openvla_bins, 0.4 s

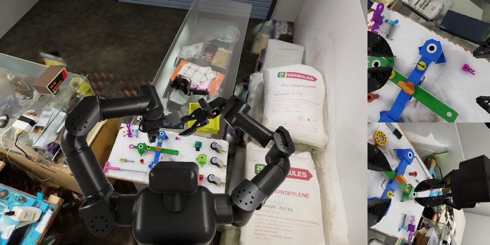R -24 40 1111, -85 51 16, -40 -80 44, 44. L -169 79 1111, -17 39 90, 34 88 -32, 16. Camera 1091, 3 -55 -84

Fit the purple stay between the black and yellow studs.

128 128 128 128 128 128 108 108 118 135 151 109 78 52
